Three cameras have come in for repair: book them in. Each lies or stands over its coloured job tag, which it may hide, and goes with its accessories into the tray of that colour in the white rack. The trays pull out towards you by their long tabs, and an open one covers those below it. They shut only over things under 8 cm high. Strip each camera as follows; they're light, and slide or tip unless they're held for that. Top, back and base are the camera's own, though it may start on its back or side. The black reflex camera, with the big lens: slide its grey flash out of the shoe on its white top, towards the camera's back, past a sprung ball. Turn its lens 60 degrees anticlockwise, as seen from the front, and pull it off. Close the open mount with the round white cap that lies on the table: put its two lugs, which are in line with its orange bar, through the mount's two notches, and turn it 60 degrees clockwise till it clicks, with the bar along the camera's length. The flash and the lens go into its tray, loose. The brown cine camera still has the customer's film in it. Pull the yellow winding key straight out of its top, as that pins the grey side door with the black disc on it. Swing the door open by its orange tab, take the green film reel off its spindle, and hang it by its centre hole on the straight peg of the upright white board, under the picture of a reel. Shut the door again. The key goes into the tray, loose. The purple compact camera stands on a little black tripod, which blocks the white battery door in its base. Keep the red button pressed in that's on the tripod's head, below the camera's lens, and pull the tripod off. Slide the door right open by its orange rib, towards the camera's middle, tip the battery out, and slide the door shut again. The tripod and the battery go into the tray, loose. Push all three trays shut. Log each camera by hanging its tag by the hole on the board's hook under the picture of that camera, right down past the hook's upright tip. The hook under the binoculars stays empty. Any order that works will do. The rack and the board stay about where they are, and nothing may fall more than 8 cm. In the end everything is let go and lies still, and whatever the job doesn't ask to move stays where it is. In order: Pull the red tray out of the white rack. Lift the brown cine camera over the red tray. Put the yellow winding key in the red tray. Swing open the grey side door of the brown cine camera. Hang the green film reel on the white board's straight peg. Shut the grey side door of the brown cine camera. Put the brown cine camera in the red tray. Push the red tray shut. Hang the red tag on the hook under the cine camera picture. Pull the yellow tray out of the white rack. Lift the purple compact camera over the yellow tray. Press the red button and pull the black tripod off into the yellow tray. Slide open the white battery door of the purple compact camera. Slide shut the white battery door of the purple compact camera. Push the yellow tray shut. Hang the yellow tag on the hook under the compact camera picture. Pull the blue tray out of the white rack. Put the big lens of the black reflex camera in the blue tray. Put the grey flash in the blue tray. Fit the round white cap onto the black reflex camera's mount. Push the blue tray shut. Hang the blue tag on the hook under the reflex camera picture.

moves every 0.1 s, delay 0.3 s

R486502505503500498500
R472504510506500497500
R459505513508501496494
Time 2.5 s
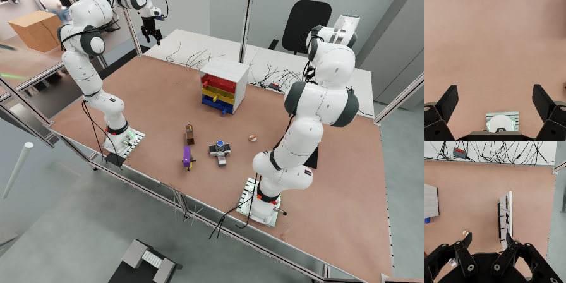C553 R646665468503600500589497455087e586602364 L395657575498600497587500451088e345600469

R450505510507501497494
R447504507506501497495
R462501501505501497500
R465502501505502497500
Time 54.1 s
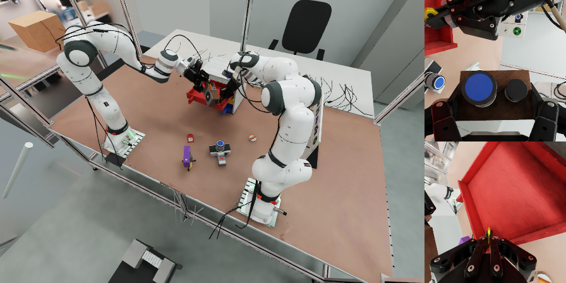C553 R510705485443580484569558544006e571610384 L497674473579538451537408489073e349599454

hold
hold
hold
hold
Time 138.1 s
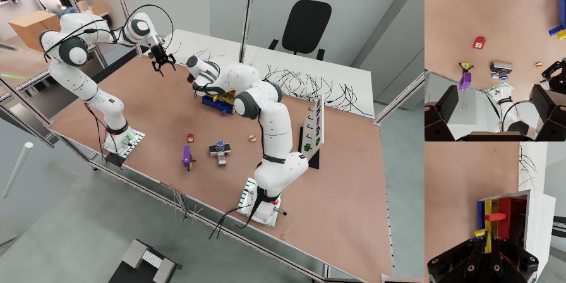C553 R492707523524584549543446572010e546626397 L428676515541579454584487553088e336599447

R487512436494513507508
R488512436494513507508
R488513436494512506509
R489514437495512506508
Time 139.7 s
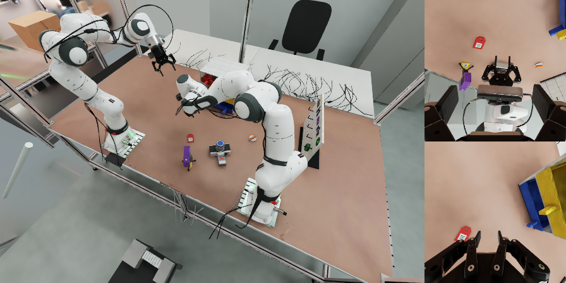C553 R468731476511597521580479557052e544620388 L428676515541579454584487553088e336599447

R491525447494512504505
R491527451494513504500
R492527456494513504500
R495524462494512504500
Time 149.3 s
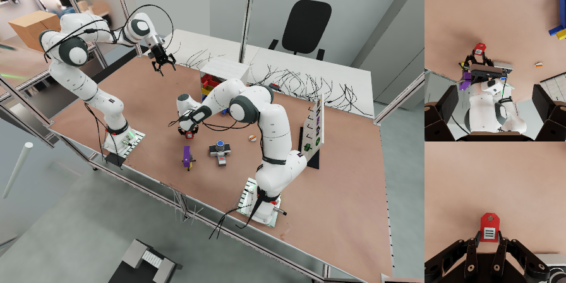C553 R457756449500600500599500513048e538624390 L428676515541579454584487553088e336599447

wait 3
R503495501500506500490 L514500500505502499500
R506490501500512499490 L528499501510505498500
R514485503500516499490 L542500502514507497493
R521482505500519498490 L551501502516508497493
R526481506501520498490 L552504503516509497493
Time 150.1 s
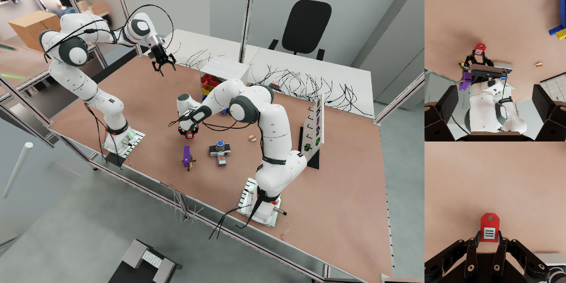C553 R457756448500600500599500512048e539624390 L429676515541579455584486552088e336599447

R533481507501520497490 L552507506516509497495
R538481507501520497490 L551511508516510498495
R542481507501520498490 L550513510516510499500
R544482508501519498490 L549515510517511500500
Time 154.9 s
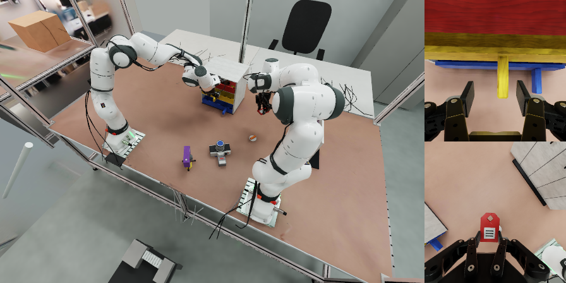C553 R583716471507600495544493411048e576601363 L500729522521588542589500455054e383616475

R547492522500508493490 L513511501503504499500
R553492524500509493490 L513510501503504499500
R544494523500508493490 L512508501503504499500
R546494523500508493490 L511507500503504499500
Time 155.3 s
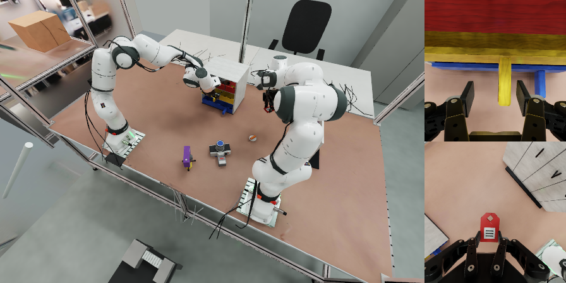C553 R593713472507600496538494408048e577601363 L500732524521588542589500455054e385618476

R548494523500509493490 L510506499503504499500
R554493524500511493490 L510505499503504499500
R545495522499509493490 L510504499503504499500
R547495523499510493490 L508504498503503499500
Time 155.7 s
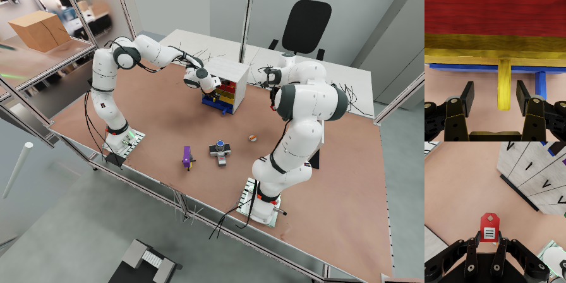C553 R603711474508600496531494405048e579602365 L501733524521588542590500455054e386619477

R548495523500511493490 L506504498
R554494525500513493490 L503502499
R545496522500511493490
R546496522500512493490 L500498502
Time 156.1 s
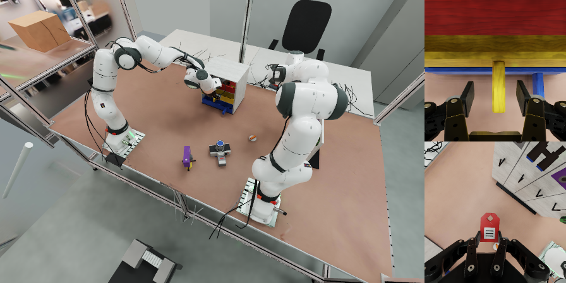C553 R616709477509600496522494403048e581603369 L503734524523587543588500452054e387620477

R547497523500514493490 L499498502
R553496523500516493490 L498499501
R544497521500513494490
R546498522500514494490 L498500499
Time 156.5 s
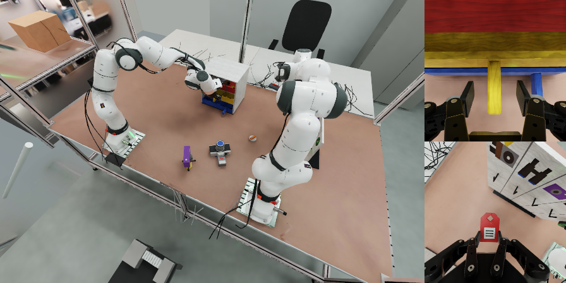C553 R626708479510599496514495401048e582605372 L504735524523587544588500452054e388620477

R547499523500517494490 L498500499
R548500523501518494490 L498500499
R548502523501520494490 L498500499
R544505523501521494490 L498500499
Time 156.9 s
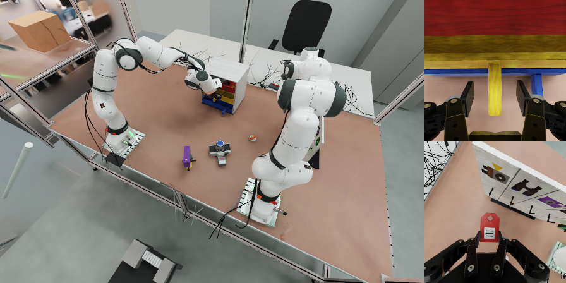C553 R638706481512599495501495400048e585607377 L504734524524587544588500452054e388620477

R538506522501520494490 L498500499
R530508520502520494490 L498500499
R524509519502520494490 L498500499
R518511517501515495490 L498500499
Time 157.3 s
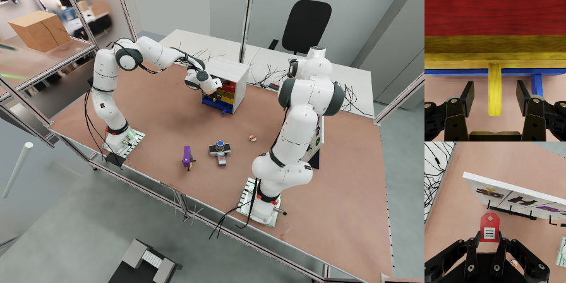C553 R650707482514599494484497401048e587610382 L504734524524587544588500452054e388620477

R514511516501510495490 L498500499
R511511516501506496490
R510511516501504496490
R511511517502503496490
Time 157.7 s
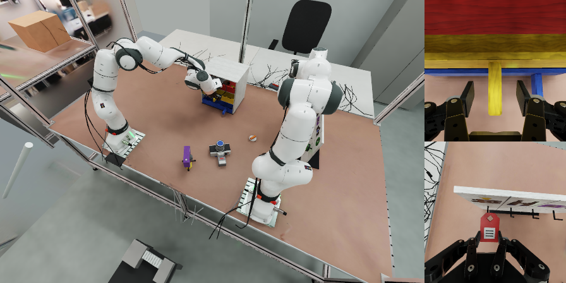C553 R654709483515599492469498405048e588612385 L504735524523587544588500452054e388620477

R511511516502503496490 L499498500
R511510515502503496490 L499498500
R510507514501503496490 L499498500
R510505514501503496490
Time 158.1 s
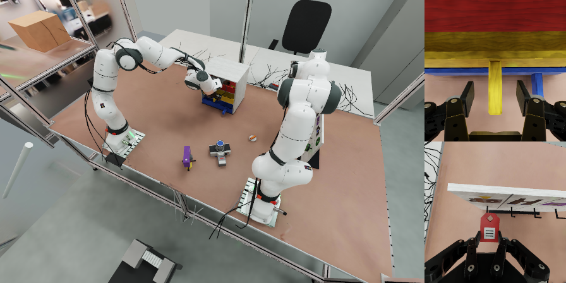C553 R655712483515598492467497406048e589613387 L504735524523587544588500452054e388620477

R509504514502503496490
R509503514502503496490
R509503514502503496490
R508503512501502496490
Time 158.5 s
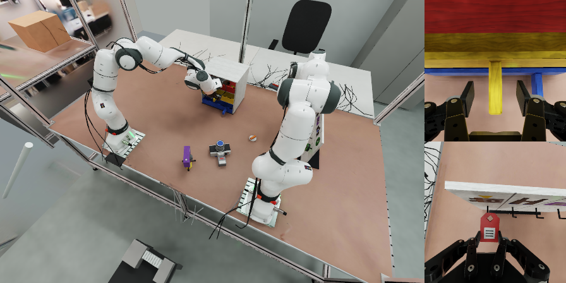C553 R655714484515598492467497406048e589613388 L504734524524587544588500452054e388620477

R507502510500501497490
R505500507
R503499504
R501498501
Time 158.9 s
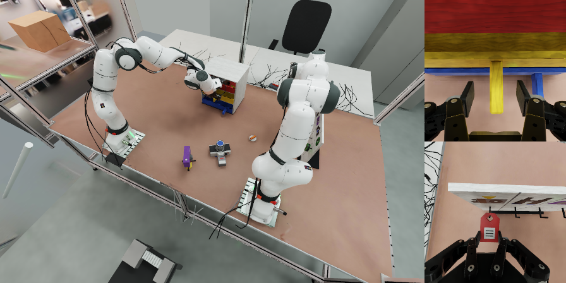C553 R656715486517598493464500407048e589614389 L503734524523587544588500452054e387620477

R499497498
R499497496
R499498496
R499498495
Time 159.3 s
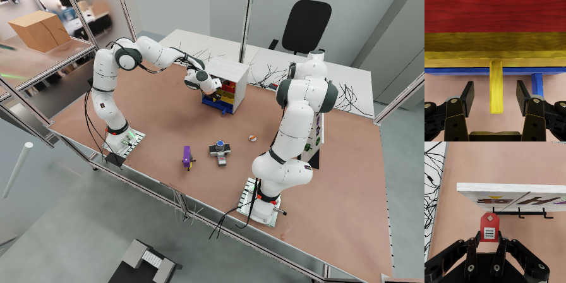C553 R657715488518598493464500407048e589616391 L503734524524587544588500452054e387620477

R499498496
R499498496
R499498496
R499498497
R499498497
R499499498
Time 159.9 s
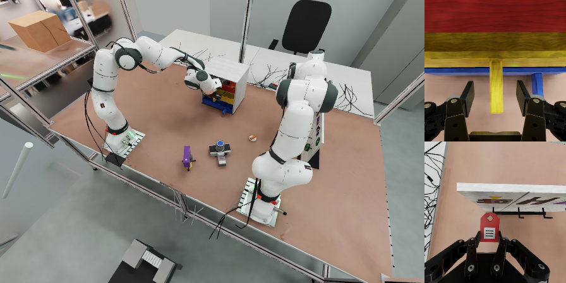C553 R657715488518598493464500407048e589616391 L503734524524587544588500452054e387620477

R499499498
hold
R499501499
R499502499
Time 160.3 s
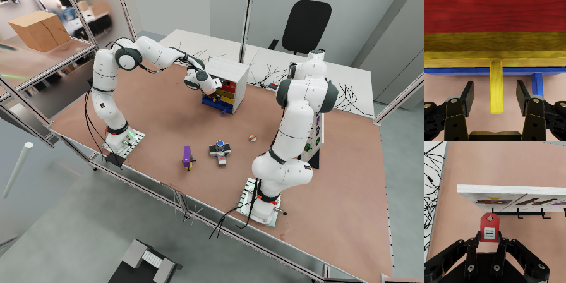C553 R657714488519598493465500407048e589616390 L503734524524587544588500452054e387620477

R498502497
R498502495
R498501494
R498500494
R499500496
R499500498
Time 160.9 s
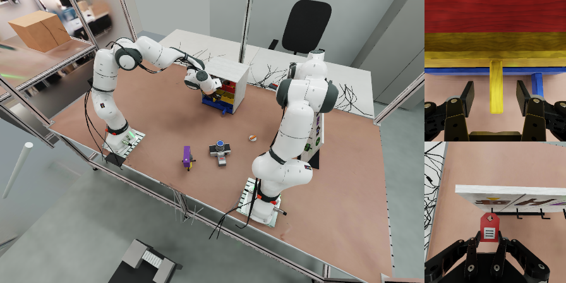C553 R657714487519598492465499407048e589615390 L503734524524587544588500452054e387620477

hold
hold
hold
L500500500500500500460
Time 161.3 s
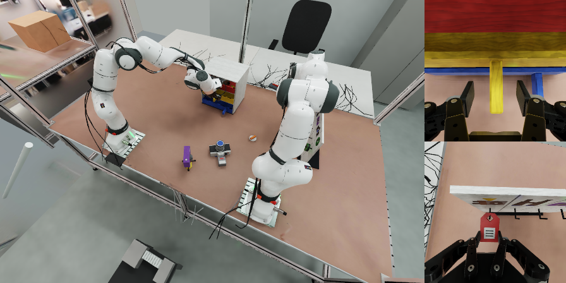C553 R657714485518598492464499407048e589615389 L503734524524587544588500452054e387620477

L500500500500500500460
L500500500500500500460
L500500500500500500464
L500500500500500500480
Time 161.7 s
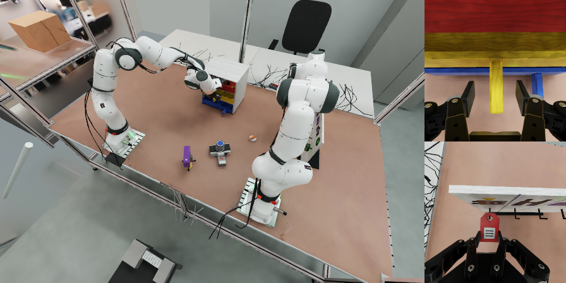C553 R657714485518598492465499406048e589614389 L503734524524587544588500452045e387620477

L500500501500500500485
L500500501500500500485
L500500501500500500485
hold
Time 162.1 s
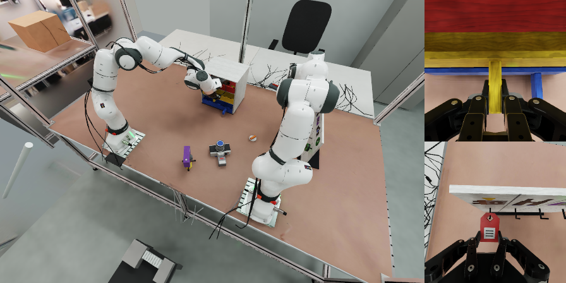C553 R657714485519598493465500406048e588614389 L503734524524587544588500452016e387620476

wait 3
R500502500500499500490 L496500493
R500503500500498501490 L492500486
R500505501500497501490 L485500473
R500506501501496501490 L478500460
R500507501501496501490 L472500449
R500509501500496502490 L468500443
R499507500500496502490 L473500452
R500508501500496502490 L474500453
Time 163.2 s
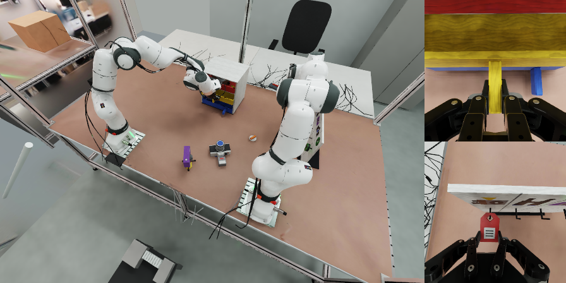C553 R657715485519598493465500406048e588614389 L501734520524587544588500452016e386618475

R500509502500497502490 L474500453
R500508502500497502490 L478500461
R500512503500497502490 L476500457
R501515503500497502490 L474500454
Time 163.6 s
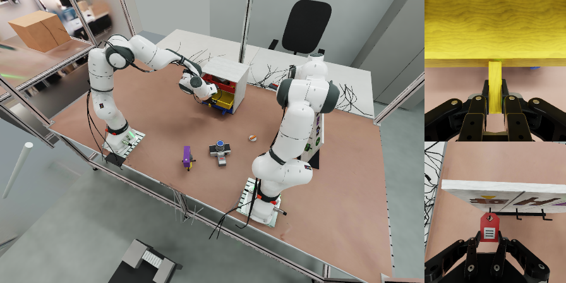C553 R657717485519598493466500406048e588614389 L495734508524587544588500452016e382614470

R501514503500497502490 L477499461
R502517504500497501490 L475499457
R502519504 L474499454
R502517504 L478499461
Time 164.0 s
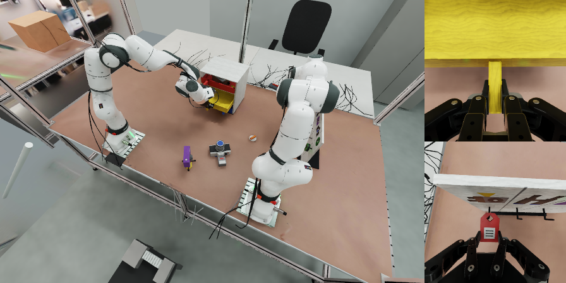C553 R656719485519598494466500406048e588614389 L489734497524587544588500452016e378610466

R503514504 L479499464
R503509504 L481499467
R503509504498498497490 L482499469
R504510503496498492490 L482499470
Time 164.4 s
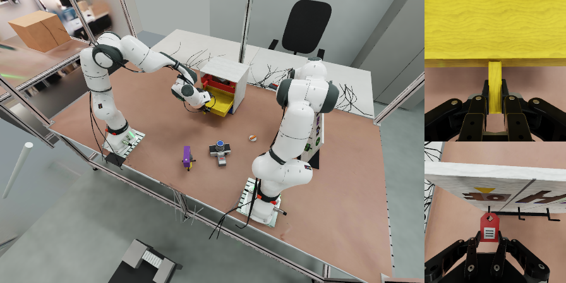C553 R656722485519598494467501406048e588615389 L484734488524587543588500452016e374608463

R504512503494499488490 L486499476
R504514502494500485490 L489499482
R505514503494500484490 L492499488
R505514502494500484490 L493499490
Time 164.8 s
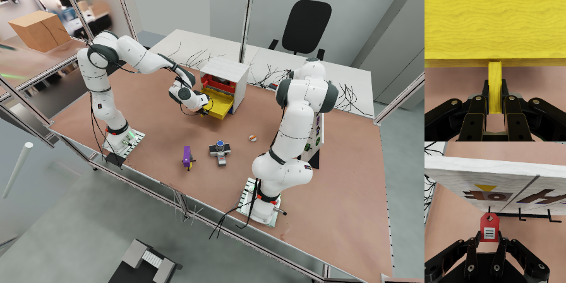C553 R657723484523597493468500405048e588615390 L481734482524587543588500452016e372607461

R506513501493501485490 L493499491
R506513501493501485490 L494499492
R507513500493501485490 L495499494
R508512499493501484490 L497499498
